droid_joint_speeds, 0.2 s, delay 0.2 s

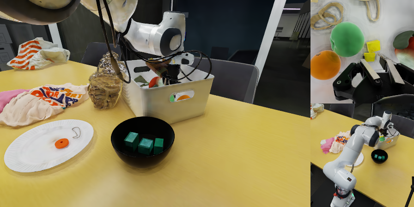R joints -11 52 8 -66 -1 127 28, 801 -72 25, 16 5 -99, 56 82 13, 48. Camera 170 -333 332, 78 42 -47, 48 -88 1

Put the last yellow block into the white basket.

[0.00, 0.00, 0.00, 0.00, 0.00, 0.00, 0.00, 0.46]
